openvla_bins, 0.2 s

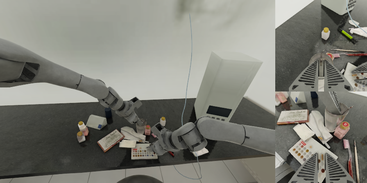R 72 333 663, -36 52 78, 77 -31 56, 22. L 27 213 749, 48 56 67, 53 43 -74, 16. Base. Camera 650, 1 -86 -50

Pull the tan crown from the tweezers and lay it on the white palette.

129 123 123 128 128 128 48 125 121 122 128 129 128 32 128 128 128
